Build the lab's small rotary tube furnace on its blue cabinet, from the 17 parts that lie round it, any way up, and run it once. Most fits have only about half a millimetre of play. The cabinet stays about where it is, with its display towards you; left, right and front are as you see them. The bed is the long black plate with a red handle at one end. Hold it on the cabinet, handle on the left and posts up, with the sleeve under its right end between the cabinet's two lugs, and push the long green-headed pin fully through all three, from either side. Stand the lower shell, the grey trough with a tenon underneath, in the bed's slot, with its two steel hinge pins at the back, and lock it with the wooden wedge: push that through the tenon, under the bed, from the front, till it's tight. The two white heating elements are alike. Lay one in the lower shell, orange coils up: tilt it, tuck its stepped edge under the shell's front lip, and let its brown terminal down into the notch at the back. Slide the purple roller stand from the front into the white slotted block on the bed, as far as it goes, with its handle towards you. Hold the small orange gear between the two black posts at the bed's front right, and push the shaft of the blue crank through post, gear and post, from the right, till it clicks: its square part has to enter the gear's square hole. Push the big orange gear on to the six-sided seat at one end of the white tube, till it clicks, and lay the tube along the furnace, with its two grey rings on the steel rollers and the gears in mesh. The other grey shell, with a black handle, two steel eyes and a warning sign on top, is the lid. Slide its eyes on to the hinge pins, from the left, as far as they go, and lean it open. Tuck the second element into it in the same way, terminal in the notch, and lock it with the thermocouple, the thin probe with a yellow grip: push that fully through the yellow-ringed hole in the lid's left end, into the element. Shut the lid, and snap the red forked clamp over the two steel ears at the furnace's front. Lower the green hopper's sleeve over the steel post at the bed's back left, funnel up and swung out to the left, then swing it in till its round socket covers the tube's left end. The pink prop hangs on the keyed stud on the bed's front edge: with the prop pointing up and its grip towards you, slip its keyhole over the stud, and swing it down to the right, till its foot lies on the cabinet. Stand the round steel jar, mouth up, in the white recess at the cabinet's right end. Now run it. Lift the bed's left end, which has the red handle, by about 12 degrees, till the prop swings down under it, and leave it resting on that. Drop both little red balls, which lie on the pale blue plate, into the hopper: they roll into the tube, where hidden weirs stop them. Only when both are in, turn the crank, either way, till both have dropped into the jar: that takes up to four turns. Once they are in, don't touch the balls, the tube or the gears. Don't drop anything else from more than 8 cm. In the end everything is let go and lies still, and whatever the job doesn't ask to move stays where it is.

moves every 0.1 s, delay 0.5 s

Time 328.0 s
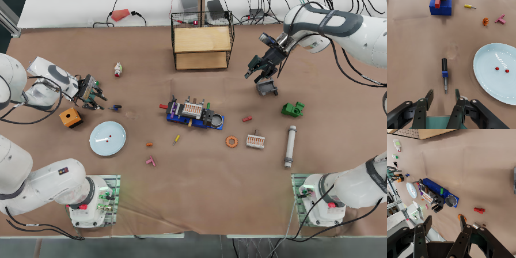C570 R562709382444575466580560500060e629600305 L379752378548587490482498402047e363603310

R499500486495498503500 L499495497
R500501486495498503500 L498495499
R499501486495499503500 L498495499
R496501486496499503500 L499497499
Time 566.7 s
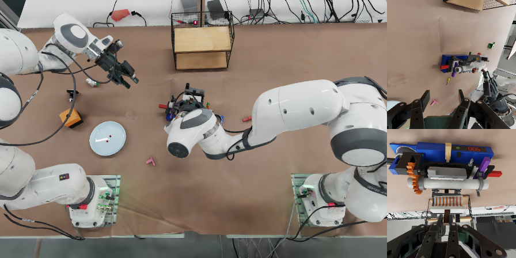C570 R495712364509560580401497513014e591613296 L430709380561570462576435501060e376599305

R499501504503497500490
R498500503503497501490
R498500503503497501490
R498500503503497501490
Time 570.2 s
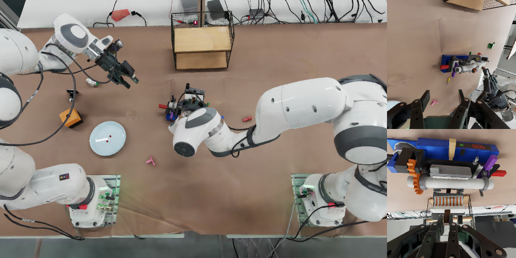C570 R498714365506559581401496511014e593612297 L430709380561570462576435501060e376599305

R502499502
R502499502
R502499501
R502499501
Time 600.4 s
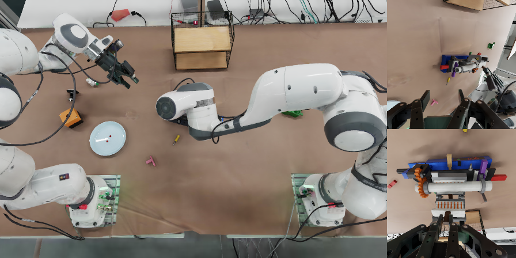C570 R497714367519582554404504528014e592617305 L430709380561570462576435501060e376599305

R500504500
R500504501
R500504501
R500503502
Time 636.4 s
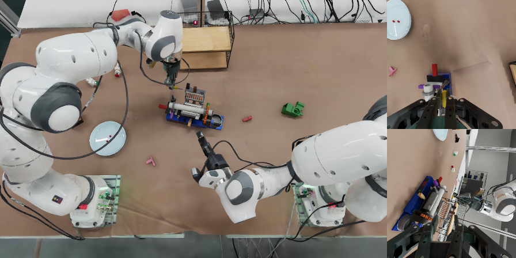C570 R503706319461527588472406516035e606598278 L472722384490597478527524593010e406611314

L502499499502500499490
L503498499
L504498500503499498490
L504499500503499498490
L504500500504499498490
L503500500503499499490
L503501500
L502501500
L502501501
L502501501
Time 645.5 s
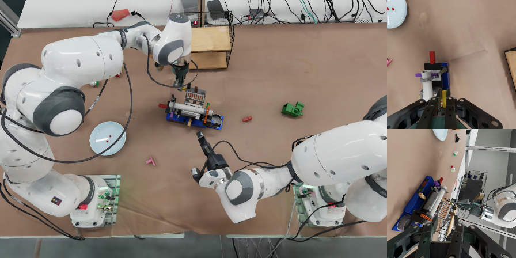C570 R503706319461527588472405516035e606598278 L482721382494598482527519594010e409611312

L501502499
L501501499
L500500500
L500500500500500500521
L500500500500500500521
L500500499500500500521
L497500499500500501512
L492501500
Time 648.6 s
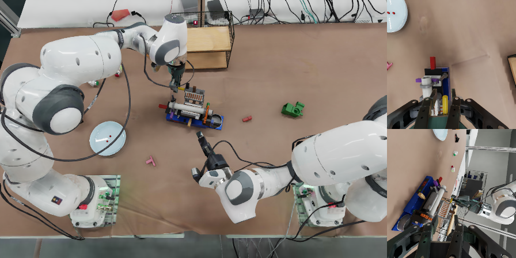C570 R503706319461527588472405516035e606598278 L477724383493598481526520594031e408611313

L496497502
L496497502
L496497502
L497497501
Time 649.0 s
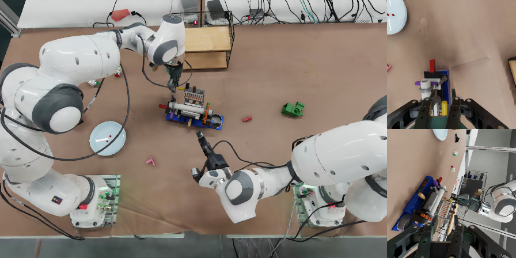C570 R503706319461527588472405516035e606598278 L475725384493598481526521594031e407611313

L499498500
hold
hold
L501502500
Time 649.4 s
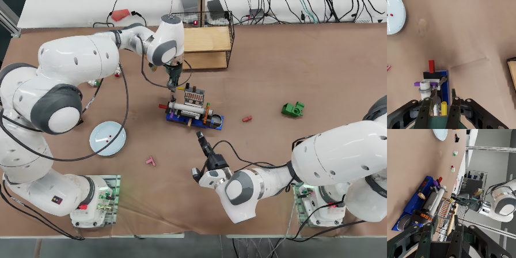C570 R503706319461527588472405516035e606598278 L475725384493598482527519594031e407610313

L502502501
L502501501
L502501501
L502501501
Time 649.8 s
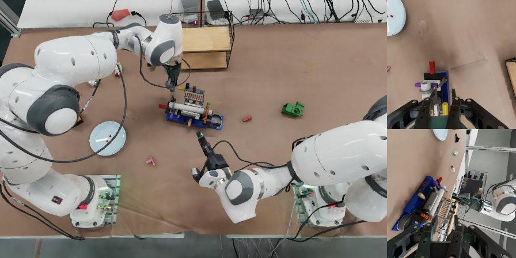C570 R503706319461527588472405516035e606598278 L474724384493598483527518595031e406609312

L502501501
L502501501
L502501501500500500469
L502501501500500500469
L502501501500500500470
L502501501500500500486
L502501501
L501501501
hold
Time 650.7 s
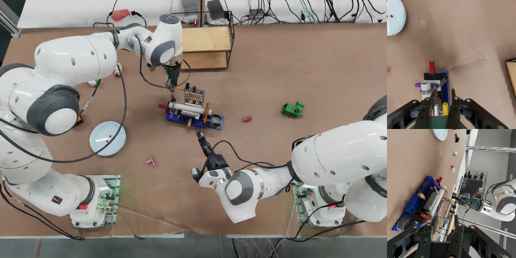C570 R503706319461527588472405516035e606598278 L474724384493598483527518595022e406609312

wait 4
L502499501
L503500500
L504500499
L504500499
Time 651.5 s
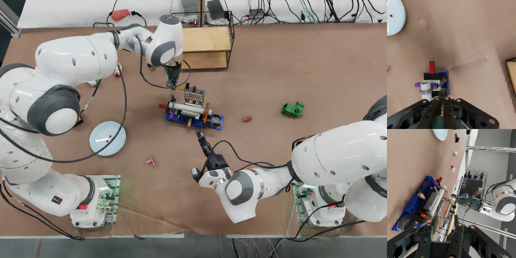C570 R503706319461527588472405516035e606598278 L474724384494598483527518595000e406609312

L505500498
L505500498
L504500498
L504499498
L504499498
L504499497
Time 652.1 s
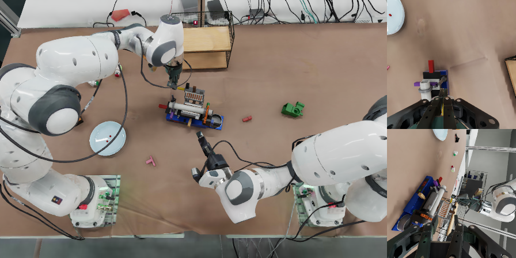C570 R503706319461527588472405516035e606598278 L475724384494598483528518594000e407609312

L505499497
L505499497
L506499496
L506499496
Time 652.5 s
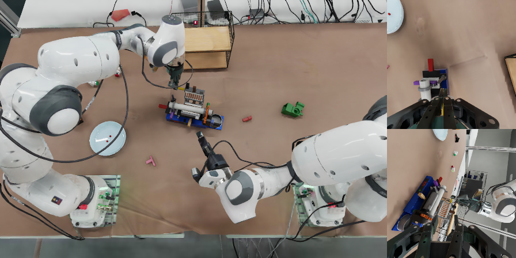C570 R503706319461527588472405516035e606598278 L477724384494598484528517594000e407610312

L506499496
L506499496
L506499496
L506499496
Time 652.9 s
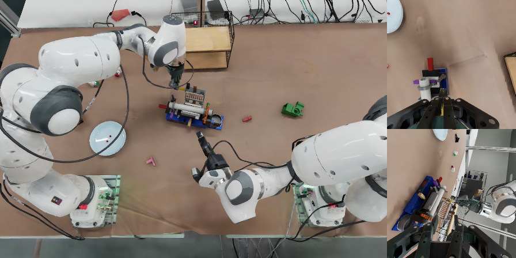C570 R503706319461527588471405516035e606598278 L477724384494599484529517594000e408610312

L506499496
L506500496
L506500497
L505501497
L505501497
L505501497
L506500497
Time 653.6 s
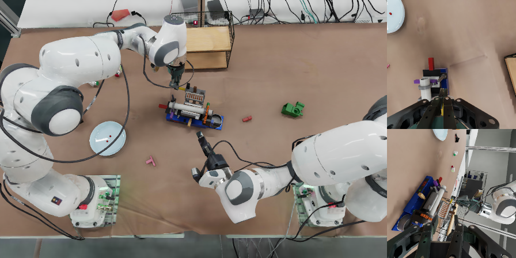C570 R503706319461527588471405516035e606598278 L477724384493598484527518595000e408610312

L506500497
L505500497
L505501497
L505501497
L505501497
L505501497
L506501496
L506501496
L506502496
L507502497
L507502497
L508502498
L508501498
L508501498
L508500497
L507500497
L507500496
L506501496
L506501495
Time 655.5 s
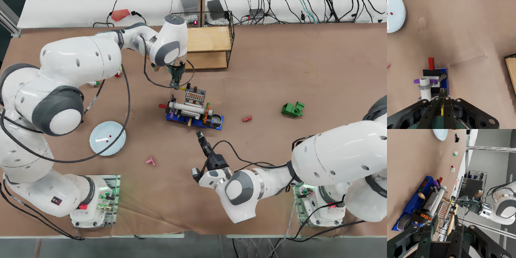C570 R503706319461527588471405516035e606598278 L478724384492598484527518595000e408610312

L506502495
L506503495
L506503496
L506503496
L506503496
L506503496
L506503496
L506503496
L506503496
L506503496
L506503496
L506503496
L506502496
L506502496
L506502496
L506502496
L506502496
L503502497
L499502498
L497501499499500498532
L495500499499500498532
L495496499499500498531
L496492499499500498518
L496488499499500498506
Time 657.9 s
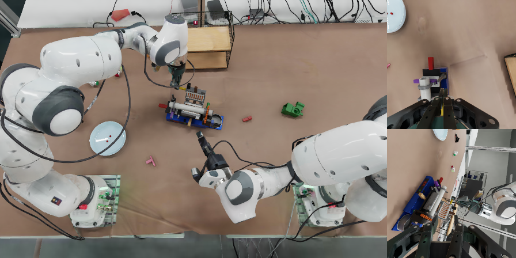C570 R503706319461527588471405516035e606598278 L478723384492598483527518595000e408611312

L495485499
L495486498
L494488498
L494489497
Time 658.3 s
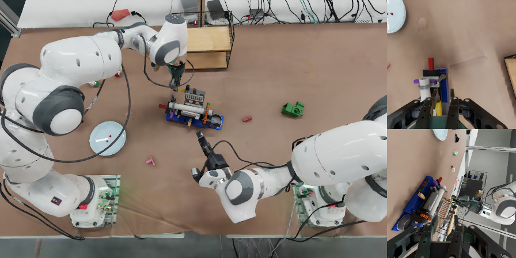C570 R503706319461527588471405516035e606598278 L478724384492598483526518595029e408611313

L494490497
L494490496
L494490496
L494491496
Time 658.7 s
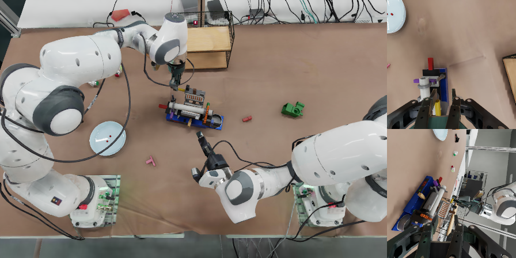C570 R503706319461527588471405516035e606598278 L478722385492598484526518595032e408611313

L494494496
L493498497
L492502497
L494505497
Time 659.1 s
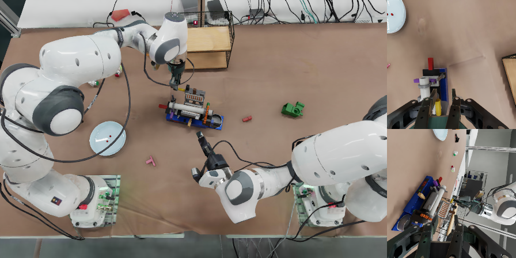C570 R503706319461527588471405516035e606598278 L478722385493598484526518595032e408610312

L496504497
L499502499
hold
L502499501
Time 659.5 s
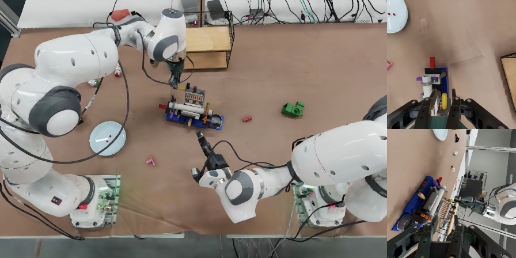C570 R503706319461527588471405516035e606598278 L478719385494598483526518595032e407609311

L501499502
L501500502
L501501502
L501501502
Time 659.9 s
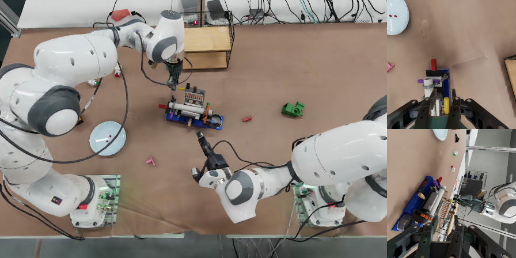C570 R503706319461527588471405516035e606598278 L476720384494598482527519594032e407609311

L500501501
hold
hold
hold
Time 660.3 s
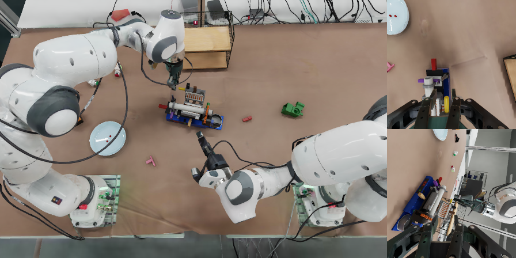C570 R503706319461527588471405516035e606598278 L476719384494598482527519594032e407609311

hold
R498500504499500497500 L500493500500502499500
R497500509498500494500 L500485500500503498500
R494498518496500489500 L499479500499508495500
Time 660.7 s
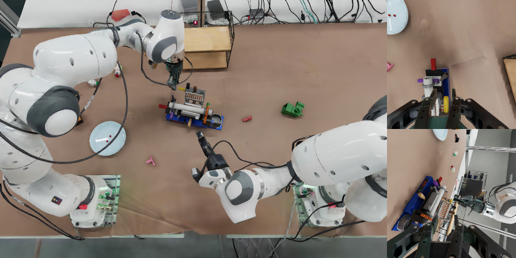C570 R503706319461527588471405516035e606598278 L476720384494598482527518595032e407609311

R493496526495501485500 L497475499497512492500
R493492534492502481500 L490476496496516489500
R494490539490502479500 L483478494495519487500
R493487540489501478500 L475483492495521486500
R493484540488500478500 L472486491496521485500
R494484538488500479500 L470490491497521484528
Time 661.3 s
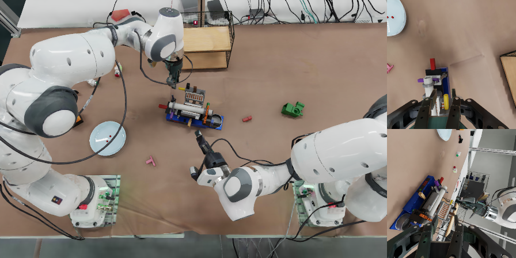C570 R502706321461530587465408516035e606598279 L477716385496599483532517593032e405608310

R493484536487499479500 L471493491498521483528
R492486534486498479500 L472495491499521482527
R490489533485497480500 L473496492500520482515
R487493534484497480500 L473497493501520482500
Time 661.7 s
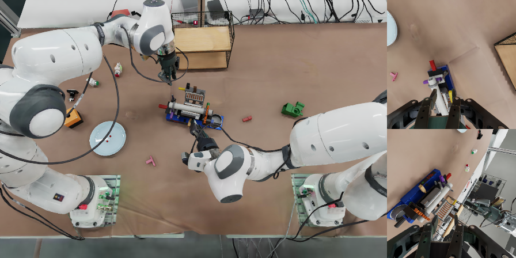C570 R498705333470545584445420523035e607598282 L473710385506598479552515584032e400604308

R485497534483496481500 L473497493502520481500
R483501535482496481500 L473498493503519481500
R484502536482496481500 L473498493503519481500
R483504536481495481500 L473497493504519481500
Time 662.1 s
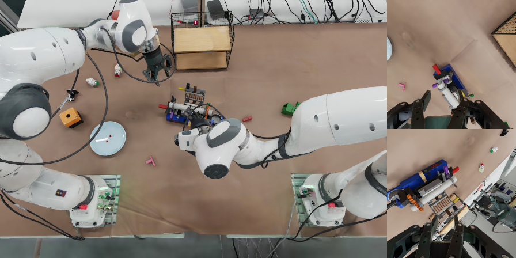C570 R497700346482559579427438529035e609598286 L463708384519595473571506570059e393601305

R483505535480495482500 L474496493504519480500
R483510534480494483500 L474495492504519480500
R484514532480493484500 L474495492504518480500
R486513520484496489500 L483495493503513486500
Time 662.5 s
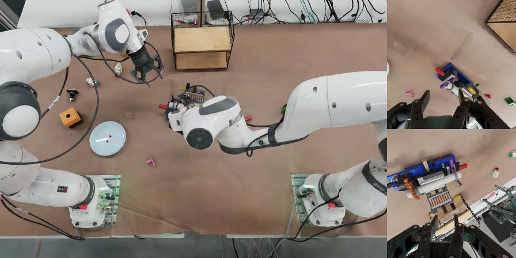C570 R495697358492571569414460531035e607601293 L454708383531590470583489554060e388598303

R489516511485497492500 L483494493504513486500
R491516502487497493500 L484494493504513485500
R492510496489498495500 L487493493503511487500
R493508494492499498500 L485494495503510487500
